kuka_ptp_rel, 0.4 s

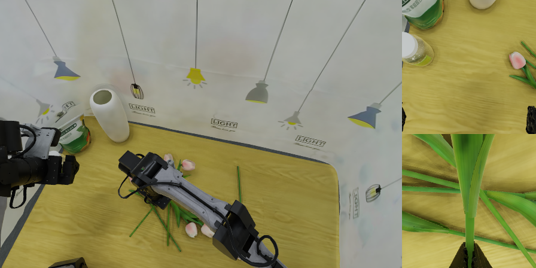R joints 59 148 145 -86 -2 90, 243 117 65, -3 1 -100, -51 -86 1, 5. L joints 15 69 82 -76 7 12, 257 359 270, 46 0 -89, 1 -100 1, 94. Camera 25 -14 895, 50 1 -87, 7 -100 2

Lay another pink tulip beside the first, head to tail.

R: PTP_REL {A1 0.10, A2 0.20, A3 0.41, A4 -0.27, A5 0.28, A6 0.12}
R: GRIP(0.7)
